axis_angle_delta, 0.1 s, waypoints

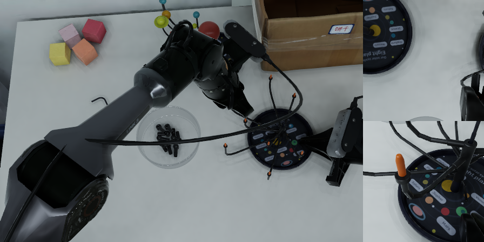R 355 -159 16, 31 79 -52, 93 -36 0, 0. L 418 -17 98, 17 -20 -96, -76 -65 0, 9. Camera 20 -23 884, 40 11 -91, 2 -99 -11

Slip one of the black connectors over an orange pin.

right position: -0.3 -0.3 -0.5; rotation: -0.69 0.68 -0.26 1.5
left position: 0.0 0.0 0.0; rotation: 0.74 -0.10 -0.66 0.2; gripper: 2.2
